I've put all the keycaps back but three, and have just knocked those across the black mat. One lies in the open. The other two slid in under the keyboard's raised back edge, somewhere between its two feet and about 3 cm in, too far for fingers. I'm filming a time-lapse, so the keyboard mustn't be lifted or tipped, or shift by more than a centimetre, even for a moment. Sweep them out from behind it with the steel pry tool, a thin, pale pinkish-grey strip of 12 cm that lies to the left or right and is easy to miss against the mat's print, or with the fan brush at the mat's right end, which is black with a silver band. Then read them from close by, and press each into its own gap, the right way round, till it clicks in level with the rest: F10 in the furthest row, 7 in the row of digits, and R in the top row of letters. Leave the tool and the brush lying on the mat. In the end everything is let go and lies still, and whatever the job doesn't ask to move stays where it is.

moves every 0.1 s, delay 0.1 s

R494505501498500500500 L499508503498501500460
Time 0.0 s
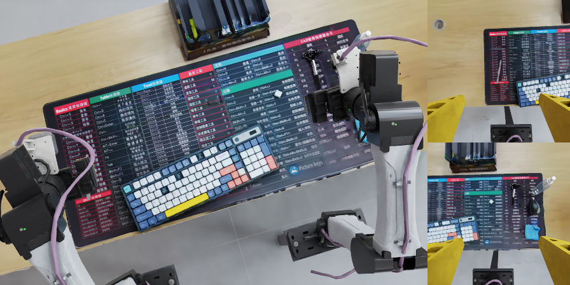C577 R560735330484587546595500531094 L424735284487589543596500528094

R488510501497501500500 L498515506496501499460
R474522503493502499500 L496535513490503498460
R464532505490505499500 L494551520486504498470
R451543509486507498500 L493568527481507498479
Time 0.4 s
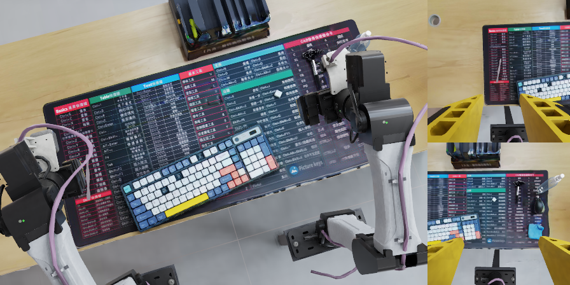C577 R553740329484590540594501534094 L423743287490593536596500527031

R445550511485510498500 L492576531479508498494
R441553512484512497500 L490580533478509498500
R440553512484514497500 L489581532478509497500
R440552511484514497500 L491575528480509497500
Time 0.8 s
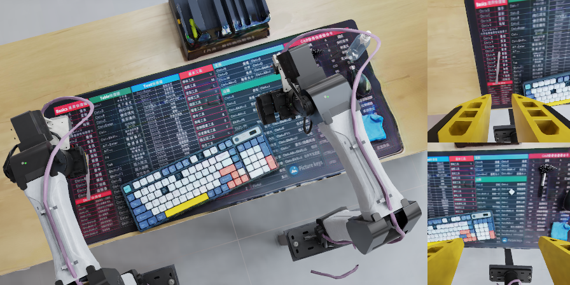C577 R533759330490597521595503530094 L420769297498599511598500519026

R438549512485514497500 L492568524482508497500
R436545512486513498500 L495552519488507499500
R435544510486513498500 L496540516493506500500
R436545506484512498500 L498531509496504500500
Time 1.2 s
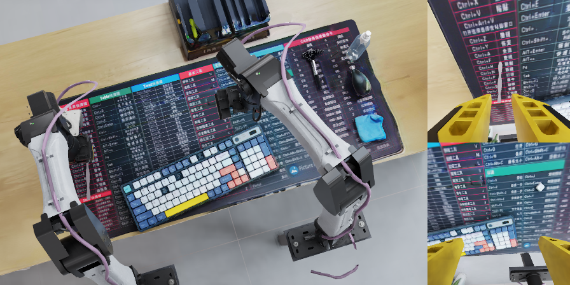C577 R512777334497600505598502521094 L418791304502600495599499513026

R438546502483511497500 L500527506498503500500
R448542498484510497500 L501525502498502500500
R458537494485509497500 L503525498497502500500
R474530491487507497500 L504521496497502500500
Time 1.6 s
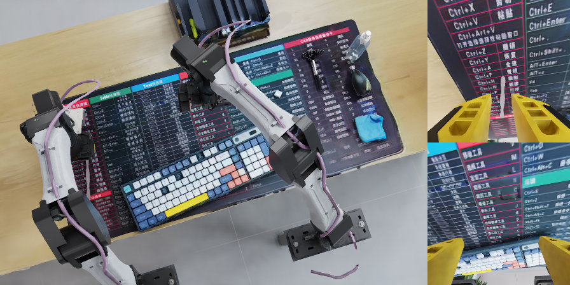C577 R491792338497600493599504514094 L417797306501600496599500512026

R484525491489506497500 L504518496497502499500
R494523490491504496500 L504512496497502499500
R498522490492503496500 L504508496496502499500
R501520491494502496500 L505507494496502499500
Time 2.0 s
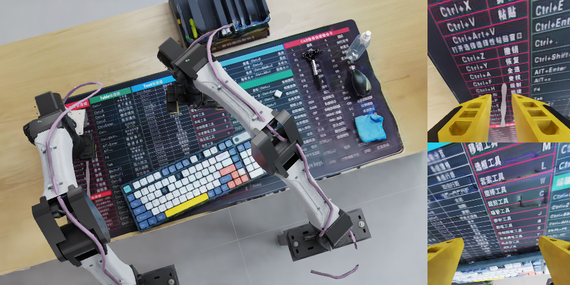C577 R487800337498599486599503509094 L417800307500600497599500512026

R501518492495501497500 L505507493495501499500
R501516493496501498500 L505506493496501499500
R501516493496500498500 L506506493495501498500
R501513493497500498500 L505506493496501498500
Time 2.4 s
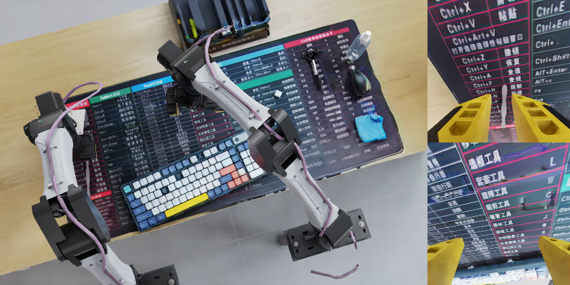C577 R487803337499599485600503509094 L417801307500600496599500512026

R501510494497500498500 L504504494496501499500
R502508493497500497500 L503501495
R502506493497500497500 L502499497
R502506493497500497500 L501499498
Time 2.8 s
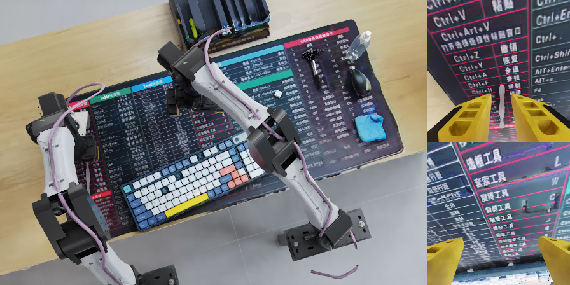C577 R487804337498599485600503509094 L418802306501600493599500511026

R502506493497500497500
R502506494497501498500
R503505495497501498500
R503503496
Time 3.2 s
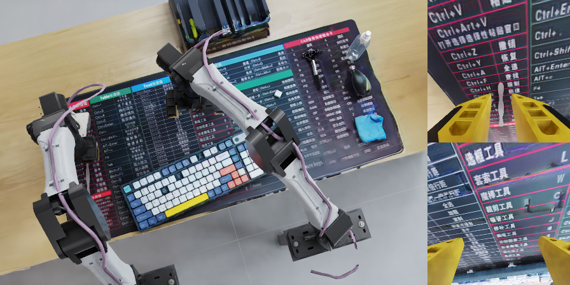C577 R486805336499599484600502509094 L418802305501600492599500511026

R503501497
R502501498
R501501499
hold
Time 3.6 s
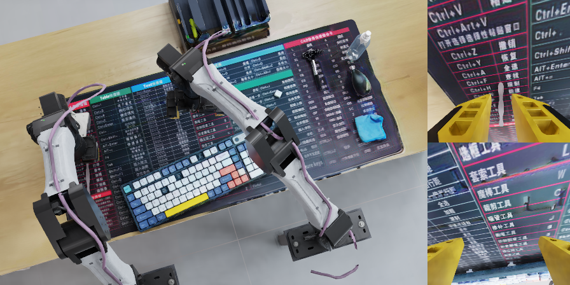C577 R487805335500599483600501508094 L418802305501600492599500511026

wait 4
L499503501
L499506502
L499509502501500500500
L499512502
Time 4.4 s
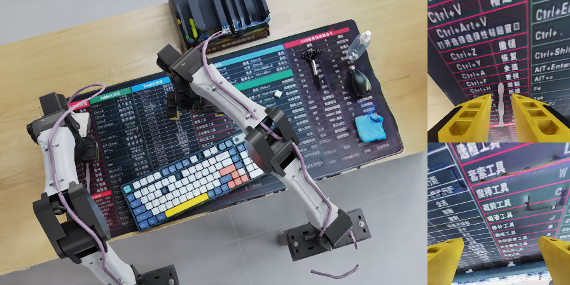C577 R487806335500598482600501508094 L418803305501600492599500511026

L499512501
L500511500
L500509500
L500506500
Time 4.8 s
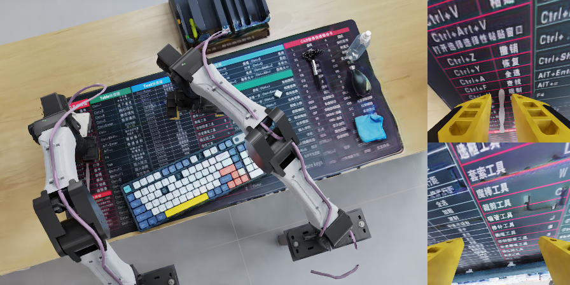C577 R487806335500598482600501508094 L418805306501600493599500510026

L500505499
L501505498
L501505498
L501504499
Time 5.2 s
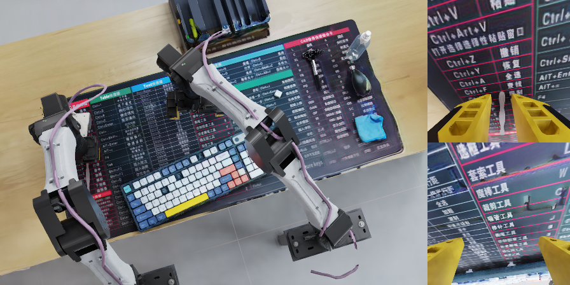C577 R487806335500598482600501508094 L418805306501600493599500510026

L500502500
L500502499
L500502500
L500502500
L500502500
L500502500
L500502500
hold
L500502499
L500502499
R500495500 L501502498500500500474
R500490500 L501502498500500500474
